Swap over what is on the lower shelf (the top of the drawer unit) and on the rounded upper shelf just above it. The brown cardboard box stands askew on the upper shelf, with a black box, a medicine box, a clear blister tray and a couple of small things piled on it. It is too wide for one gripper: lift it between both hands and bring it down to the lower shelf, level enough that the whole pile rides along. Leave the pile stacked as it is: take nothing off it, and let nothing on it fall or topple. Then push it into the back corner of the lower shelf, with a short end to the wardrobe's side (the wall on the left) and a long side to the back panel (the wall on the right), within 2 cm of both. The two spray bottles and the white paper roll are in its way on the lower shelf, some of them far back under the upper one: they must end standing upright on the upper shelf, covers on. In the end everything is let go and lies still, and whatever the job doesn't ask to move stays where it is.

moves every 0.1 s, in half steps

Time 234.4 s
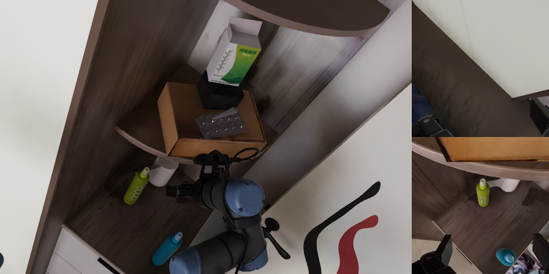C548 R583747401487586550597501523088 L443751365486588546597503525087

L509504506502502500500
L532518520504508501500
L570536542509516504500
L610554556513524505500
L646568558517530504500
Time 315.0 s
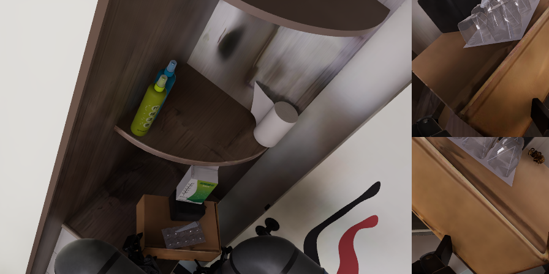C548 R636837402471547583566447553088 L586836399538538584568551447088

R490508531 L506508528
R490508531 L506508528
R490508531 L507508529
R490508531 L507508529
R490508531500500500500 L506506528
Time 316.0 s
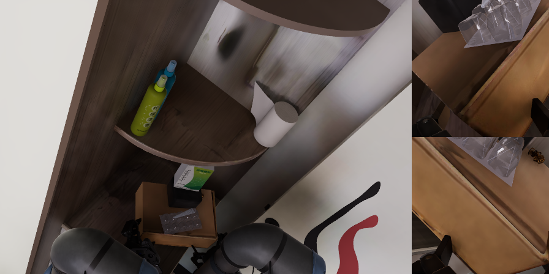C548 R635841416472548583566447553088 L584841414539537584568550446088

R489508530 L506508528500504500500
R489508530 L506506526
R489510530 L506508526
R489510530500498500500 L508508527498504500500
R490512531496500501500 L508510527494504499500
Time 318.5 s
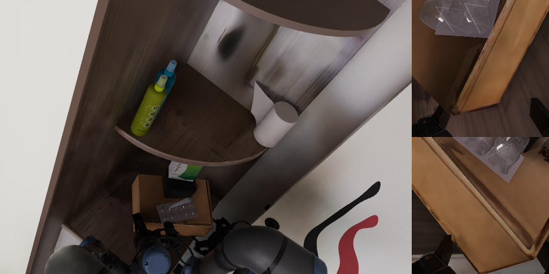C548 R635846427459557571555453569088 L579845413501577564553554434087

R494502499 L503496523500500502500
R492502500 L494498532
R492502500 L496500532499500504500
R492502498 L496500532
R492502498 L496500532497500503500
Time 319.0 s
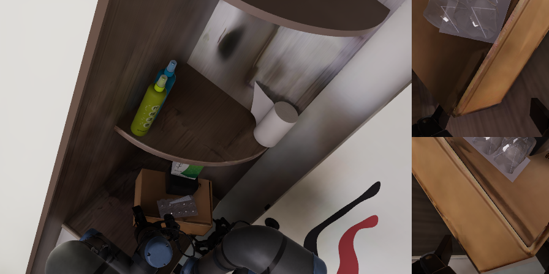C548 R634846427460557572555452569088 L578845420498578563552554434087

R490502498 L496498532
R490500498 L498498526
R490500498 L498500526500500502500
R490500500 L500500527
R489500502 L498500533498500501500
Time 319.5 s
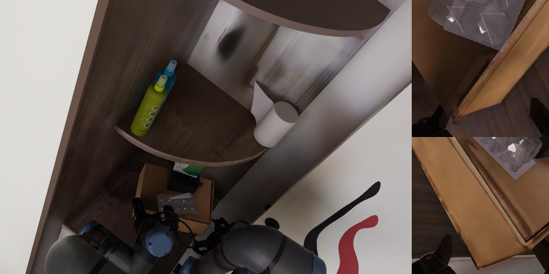C548 R633846427460557571555453569088 L576845427496578562552555434087

R489500502 L501500531498500501500
R488500499 L501500531
R488500499 L501500531499500504500
R488500499 L499500531
R489500502 L501500529498502501500
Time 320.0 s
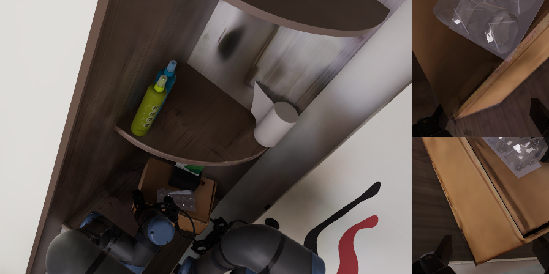C548 R632846427460557571555453569088 L575845434494579561551555434087

R487500501 L502500527
R487500501 L503500530498500501500
R485500501 L505500532
R485500503 L505500532
R485502503 L505500530
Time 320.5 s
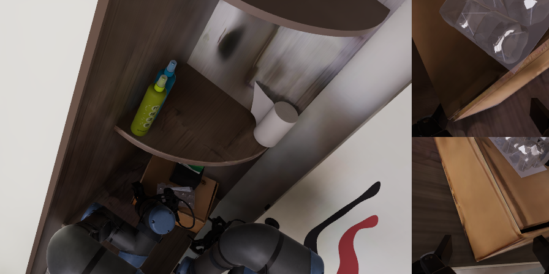C548 R631846428460557572555453569088 L574845442493580560551555434087

R485502503 L505502530
R485500501 L507502531
R485500501 L505502530498502501500
R485500501 L507502529
R485500503 L506502528
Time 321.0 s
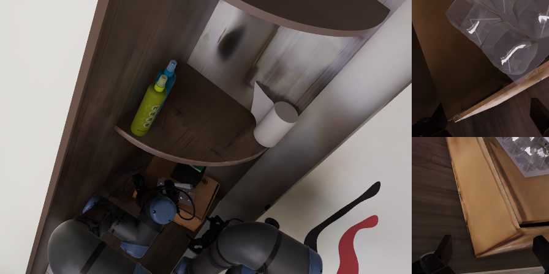C548 R629846428460557571555453569088 L574845449492580560550555433087

R487500503 L508502525
R487500503 L508502518
R494502501 L501502513
R498502500 L494502509
R501502496 L488502507
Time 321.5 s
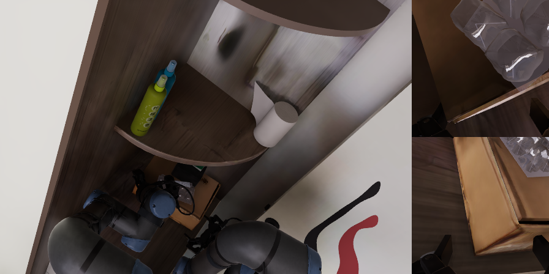C548 R628846429459557571555453569088 L574845453493580560550554433087

L488500505
R504498501 L494496499
R503496503 L501490494
R505494505 L502488492
R503494505 L502488492
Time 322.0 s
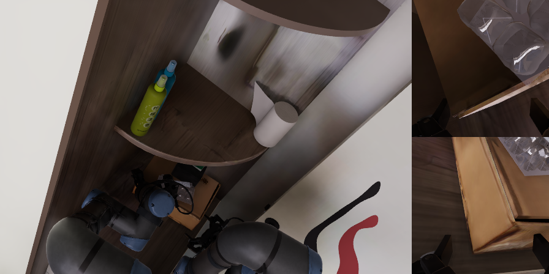C548 R628846429459557571555453569088 L573844453493580559550554433087

R503494505 L500490492
R503494505 L500490492
R503494505 L501492494
R503494503 L501492494
R501496502 L501492496
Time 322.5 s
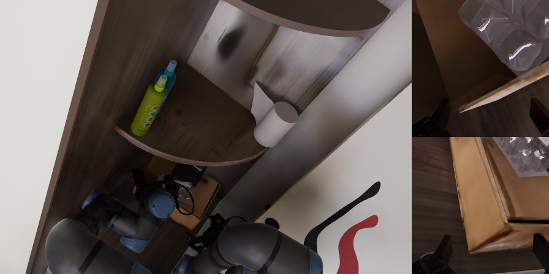C548 R629845430459557571555453569088 L573843451493580559550554433087

R501496502 L501492496
R501496502 L501492496
R501496502 L501494494
R501496502 L501494496
R501496502 L501494496
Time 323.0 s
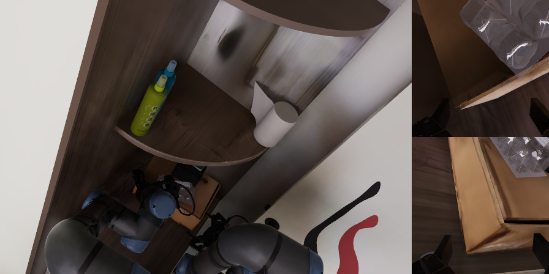C548 R629844430459557571555453569088 L573841450493580559550554433087

R503496503 L501492496
R503496503 L501492496
R501496502 L501494496
R501496502 L501494496
R501496502 L501494496
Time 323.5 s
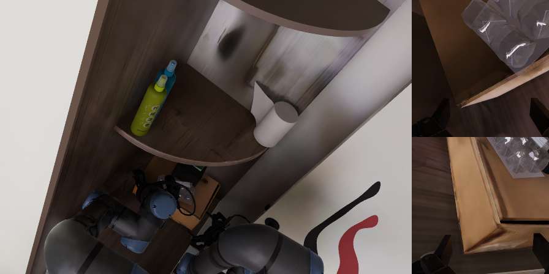C548 R630844431459557571555453569088 L573840450493580559550554433087

R501496502 L501494496
L501496496
hold
hold
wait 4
R499500504 L494494492
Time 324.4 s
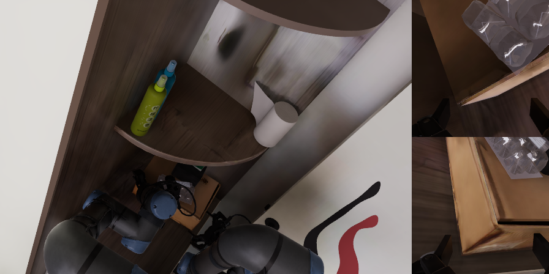C548 R630843431459557571555453569088 L573840449493580559550554433087

R496500507 L489486485
R487500511 L487480478
R476502513 L486480480
R470502515 L490486483
R470504515 L493490488
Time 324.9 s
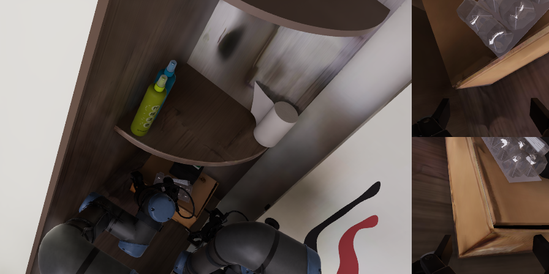C548 R626843434459557571555453569088 L571836445493580559550554433087

R470504515 L494494490
R470504515 L494496490
R468504515 L494496490
R468504513 L494496490
R468504513 L495494488
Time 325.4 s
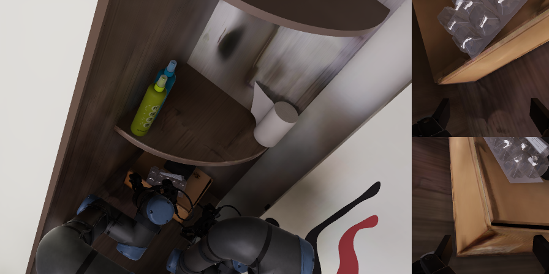C548 R620843437459557571555453569088 L569835442493580559550554433087

R474504512 L496496491
R474504512 L496496491
R474502512 L496496493
R477502511 L496496491
R484502508 L496496491
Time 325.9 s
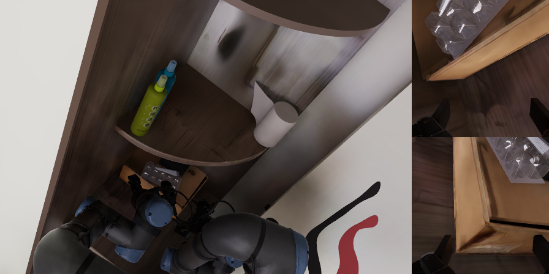C548 R615843440459557571555453569088 L568834440493580559550554433087

R488502507 L497496489
R486502507 L497494489
R491502504 L497494489
R496502501 L496496491
R501498496 L496494491
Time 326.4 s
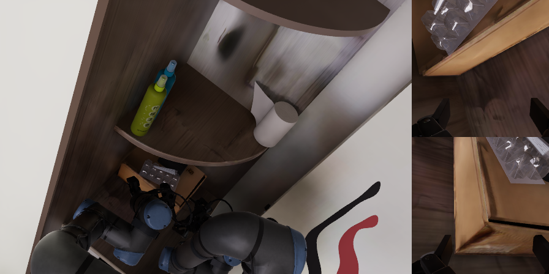C548 R613843441459557571555453569088 L567833437493580559550554433087

R502494492 L496492491
R507486487 L494486490
R511482482 L494484492
R513478481 L494482492
R511478480 L494482492
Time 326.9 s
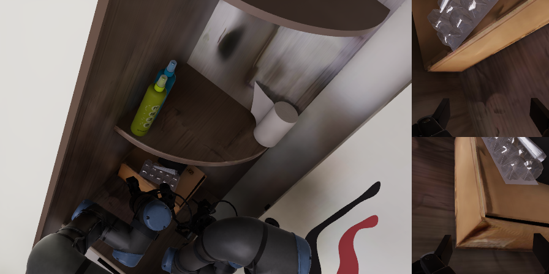C548 R615839438459557571555453569088 L566830435493580559550554433087

R511476480 L494482490
R512478478 L494482492
R511478480 L496484493
R507488487 L497492497
R501496494
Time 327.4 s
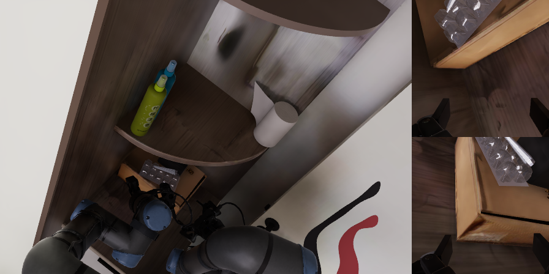C548 R617834434459557571555453569088 L565827433493580559550554433087

hold
hold
hold
hold
hold
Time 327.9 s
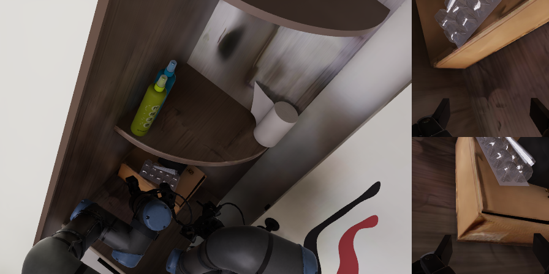C548 R617835434459557571555453569088 L565827433493580559550554433087

hold
hold
hold
hold
hold
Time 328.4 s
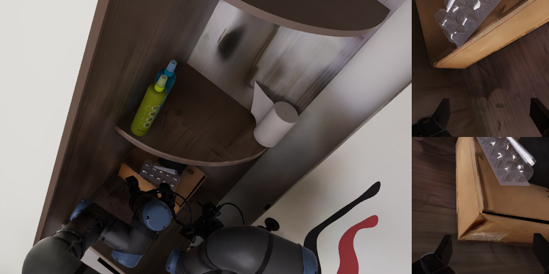C548 R617835434459557571555453569088 L565827434493580559550554433087

hold
hold
hold
hold
hold
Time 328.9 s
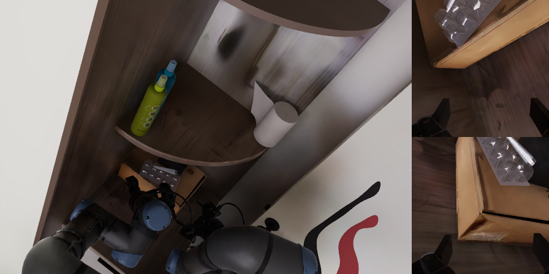C548 R617835434459557571555453569088 L565827434493580559550554433087

done
